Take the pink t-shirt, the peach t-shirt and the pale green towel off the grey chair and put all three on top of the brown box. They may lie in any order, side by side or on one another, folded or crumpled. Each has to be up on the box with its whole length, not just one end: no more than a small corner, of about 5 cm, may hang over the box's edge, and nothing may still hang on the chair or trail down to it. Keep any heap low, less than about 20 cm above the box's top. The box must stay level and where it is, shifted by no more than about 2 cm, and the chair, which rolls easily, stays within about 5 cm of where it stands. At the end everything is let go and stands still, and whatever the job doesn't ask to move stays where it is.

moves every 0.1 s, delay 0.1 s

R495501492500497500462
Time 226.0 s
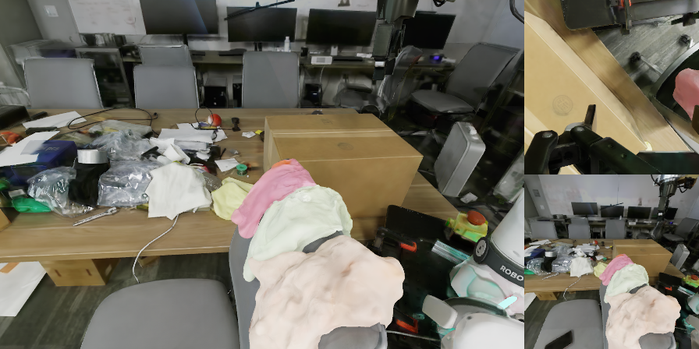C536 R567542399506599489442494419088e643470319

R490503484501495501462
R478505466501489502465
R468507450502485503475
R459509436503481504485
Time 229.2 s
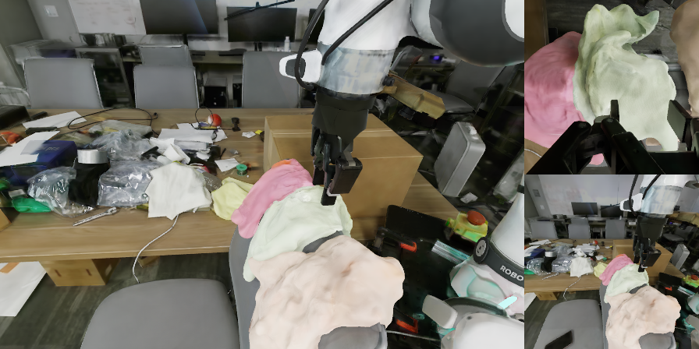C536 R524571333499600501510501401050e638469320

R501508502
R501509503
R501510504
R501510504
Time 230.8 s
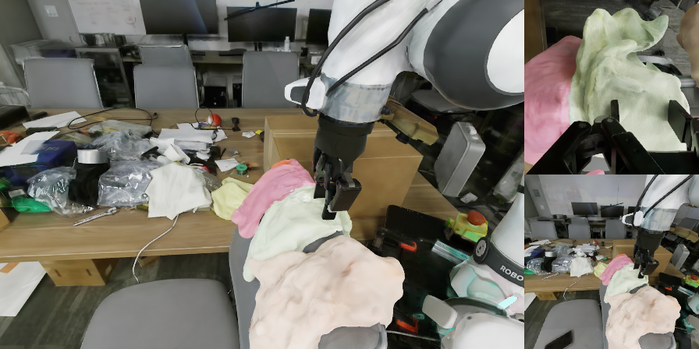C536 R526579333498600501510501401050e637469320

R497515503
R500500500500500500500
hold
hold
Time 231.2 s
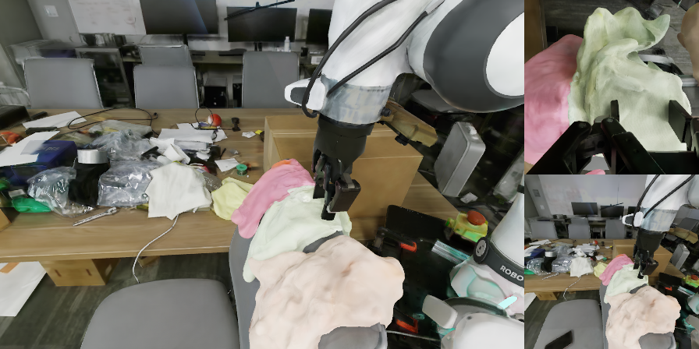C536 R526580334497600501510502401050e637469320

hold
R500505500500500500460
R501509500500500500460
R501509500500500499460
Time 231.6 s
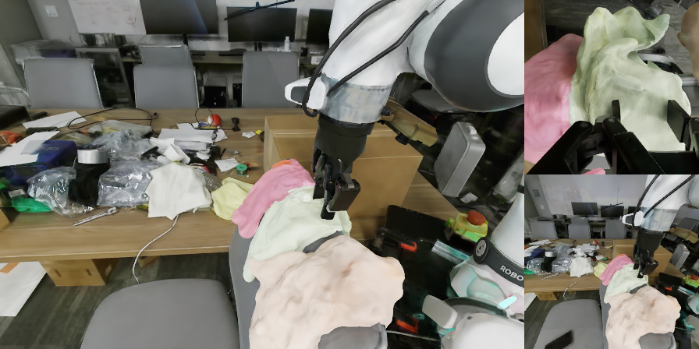C536 R526580334497600501510502401042e637469320

R502509500500500499463
R503509499500500498473
R503509499500500498483
R503500499500500497493
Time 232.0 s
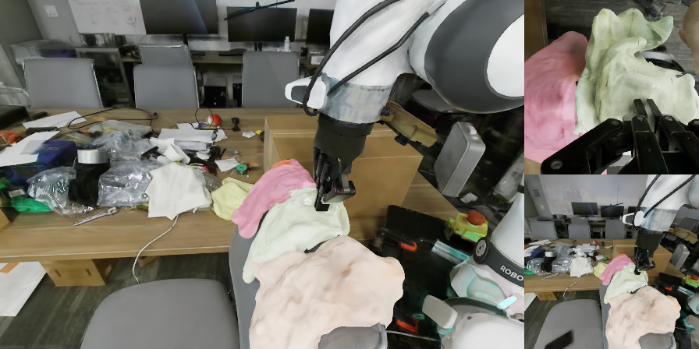C536 R525580334496600501510502401007e638469320

R502490499499500497494
R502478499499500496494
R502465499499500495494
R500445500499500497494
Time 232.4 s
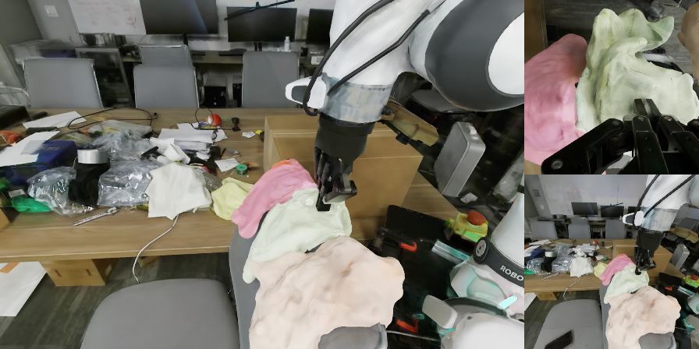C536 R526578334497600501510502401006e638469320

R499430501
R499416502
R500408503
R502405507
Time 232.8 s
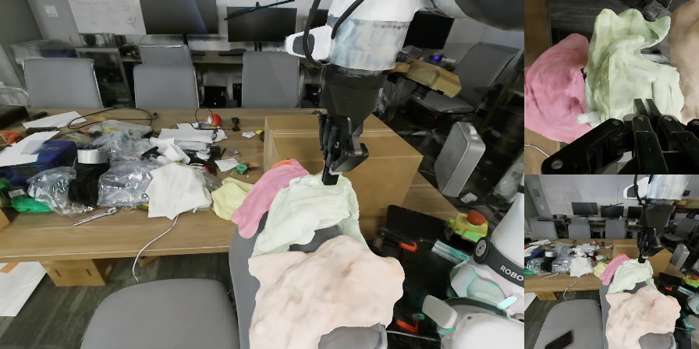C536 R526561333499600501510501401006e643470319

R503405512
R505409523
R507413533
R508425541501501497494
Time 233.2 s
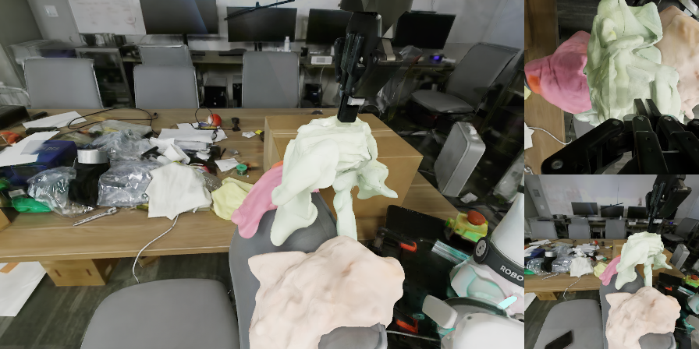C536 R527534334497600499511500401006e647471319

R509436545502501497494
R507452540503501496494
R504464534503501496494
R501478526503501496494
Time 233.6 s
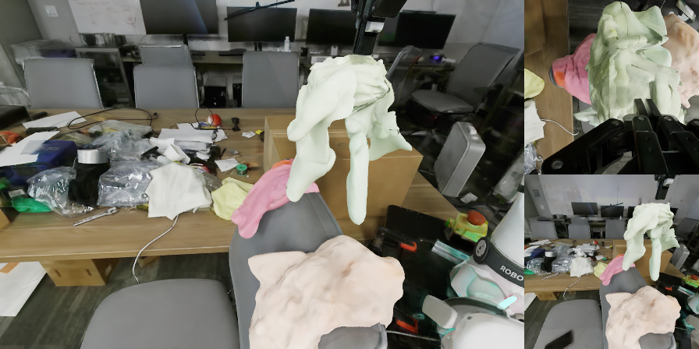C536 R531517342496600498511499401006e647471319

R499487520503501496494
R499492517503501496494
R499493515503501496494
R500493515503501496494
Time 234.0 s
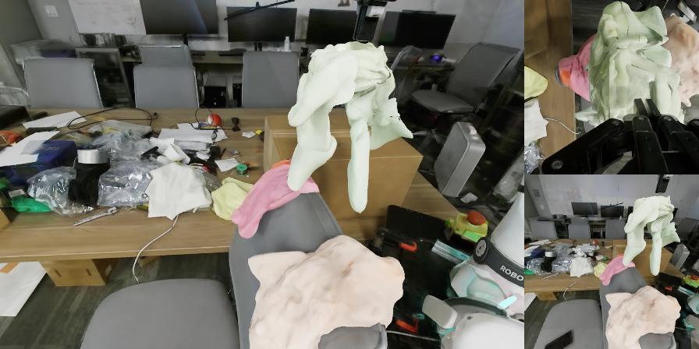C536 R531514345497600499512499401006e646471320

R499493512502501497494
R499495508
R499497504
hold
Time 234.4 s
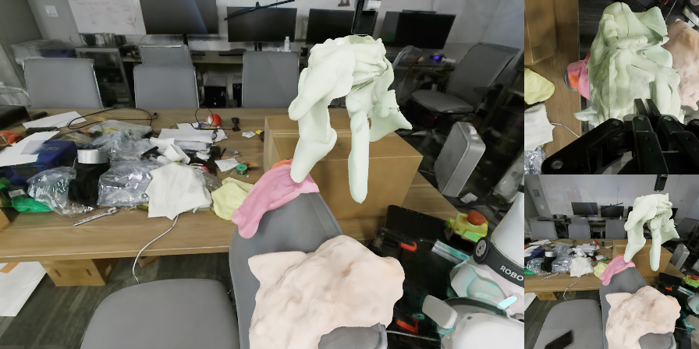C536 R530512348500600501511501401006e643470321

hold
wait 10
R501502499
R501502499
R501502499
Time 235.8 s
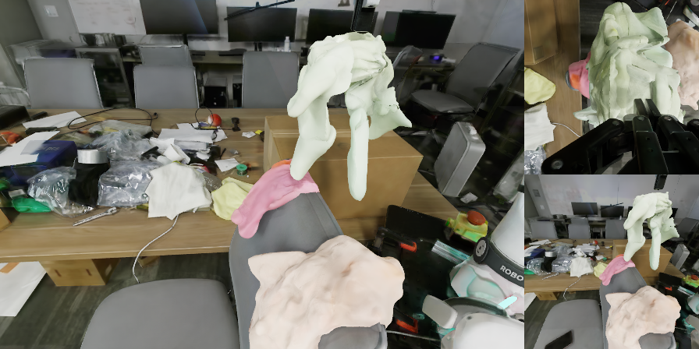C536 R530512348500600501511501401006e643470321

R500502499
hold
hold
hold
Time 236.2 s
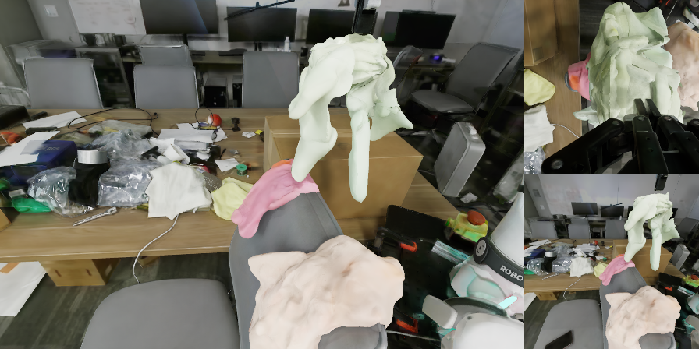C536 R531512348500600501511501401006e643470321

hold
R501500510500504500495
R503500519500507500495
R508501540500515500495
R513501557500521500495
R516502572500527501495
R517502580500530501495
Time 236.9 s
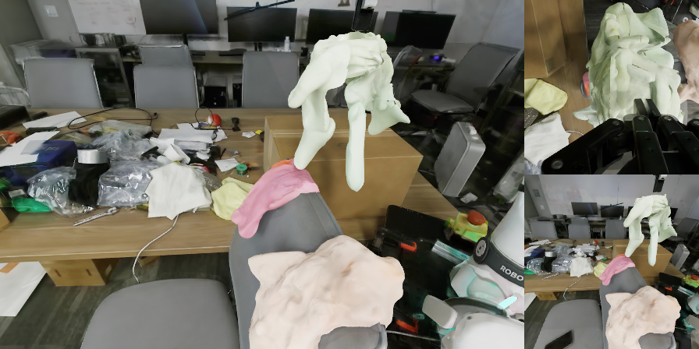C536 R534512359500600501498501400006e643470320

R516503584500532501495
R514504585500532500495
R514504585500533500495
R514503585500533499495
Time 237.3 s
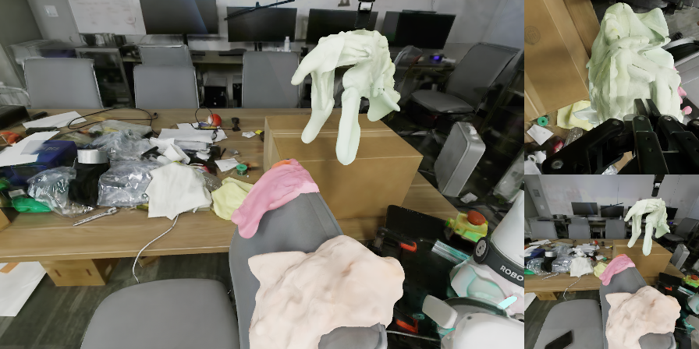C536 R542514383499600500468500405006e641469321

R517503585500533499495
R520504585500533499495
R525505584501533499495
R528507583501534499495
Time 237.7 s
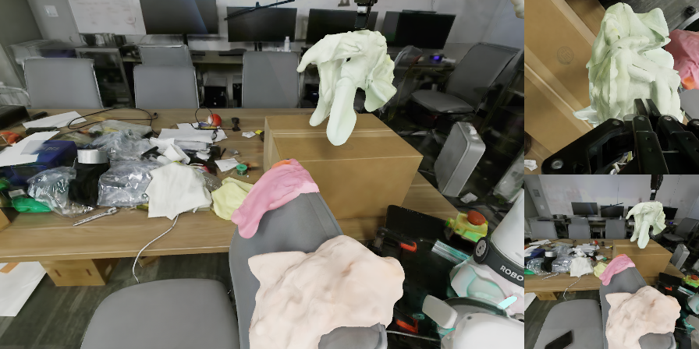C536 R549516403499600500443499418006e635468324

R532508581501534499495
R535510580501534499495
R538511579500533499495
R540513578500533498495
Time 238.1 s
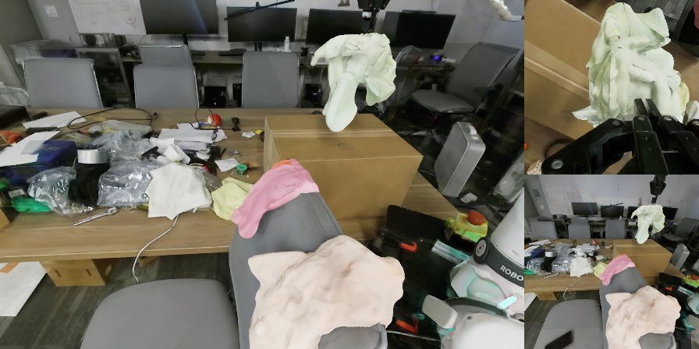C536 R562519428499600500417499444006e629468331

R541516576500534499495
R540520574500534499495
R534529563500529500495
R528536554500524501495
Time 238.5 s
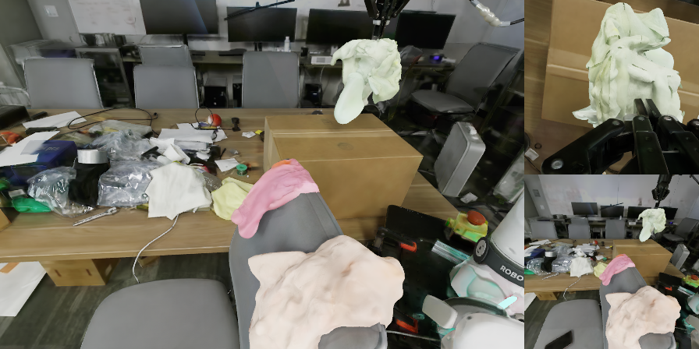C536 R578525449501600501404501473006e623468338

R521544539500516501495
R517550529499510501495
R514557518499506502495
R513561511500504502495
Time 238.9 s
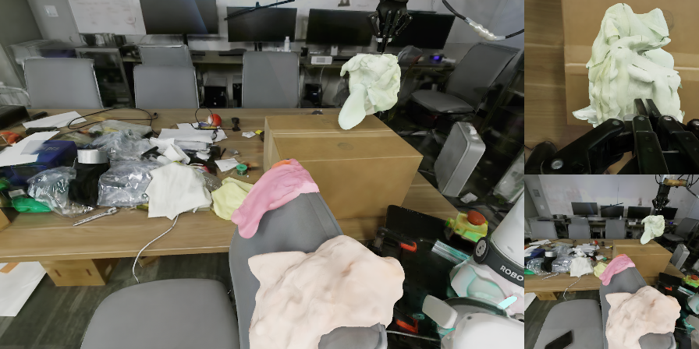C536 R587538460503600501401503487006e620469344

R513563506500503503495
R514563504500502503495
R513558503500501503495
R512553503
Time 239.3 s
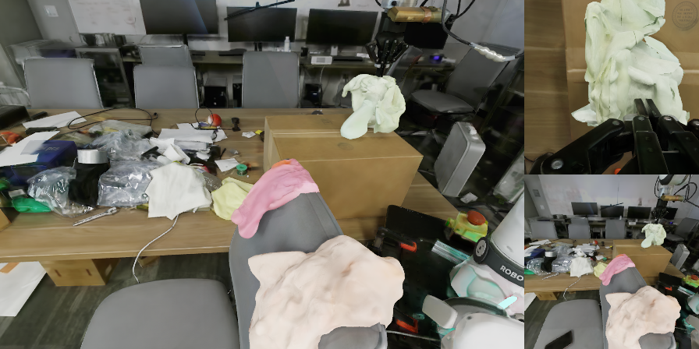C536 R591554461503600500401503489006e619470346

R510545504
R508538505
R508534505
R508533505
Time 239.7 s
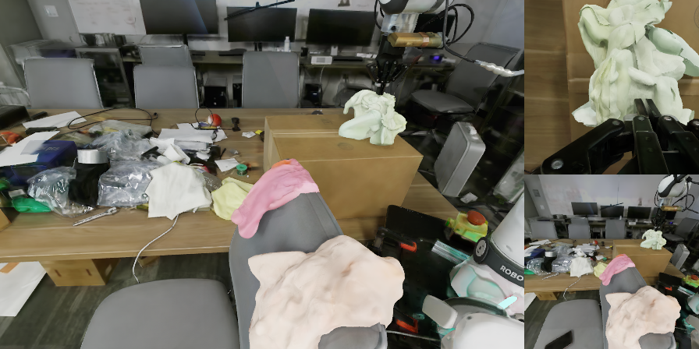C536 R596569461503600500401503488006e618470348

R508531505
R507529505
R505520505
R502513505
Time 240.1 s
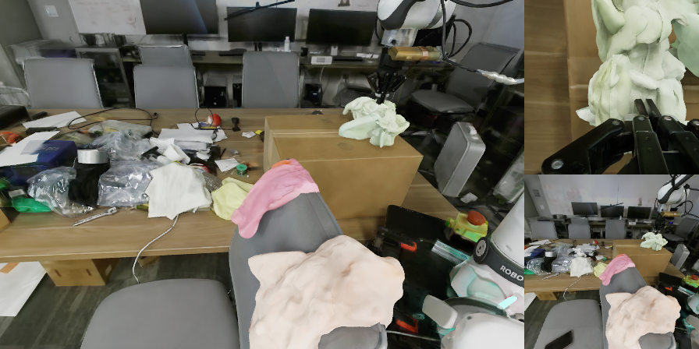C536 R598576461502600500401502488006e617471350

R500507505
R499504505
R499503505
R499503505
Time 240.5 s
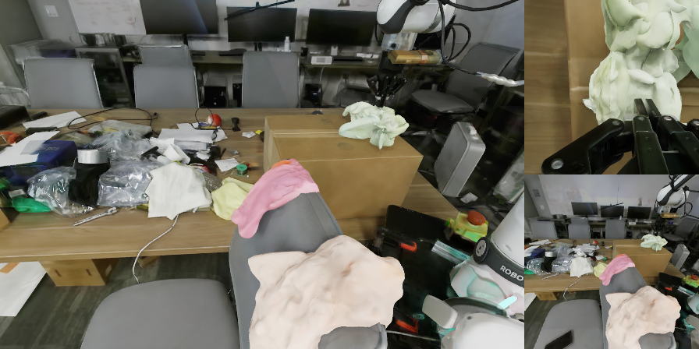C536 R599579462502600500401502488006e617471351

R500503505
R500503504
R500502503
R500501502
